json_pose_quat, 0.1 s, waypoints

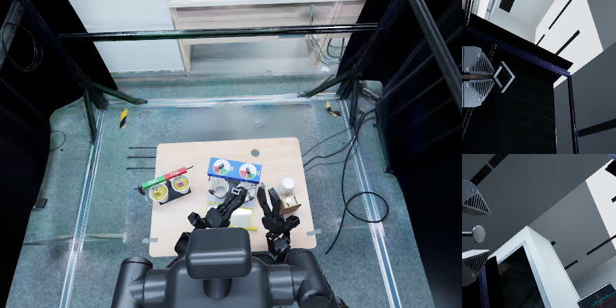R 335 -187 328, 75 19 63, 43 58 -69, 50. L 316 -88 392, 60 -68 43, -80 -50 33, 6. Camera 9 -38 1379, 42 -1 -91, -5 -100 -1
{"right": {"position": [0.335, -0.187, 0.328], "rotation": [0.823, -0.268, 0.338, -0.370], "gripper": 0.050}, "left": {"position": [0.316, -0.088, 0.392], "rotation": [0.487, 0.518, -0.124, 0.692], "gripper": 0.006}}

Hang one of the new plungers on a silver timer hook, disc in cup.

{"right": {"position": [0.323, -0.236, 0.298], "rotation": [0.780, -0.409, 0.179, -0.438]}, "left": {"position": [0.316, -0.088, 0.372], "rotation": [0.447, 0.559, -0.137, 0.685], "gripper": 0.000}}
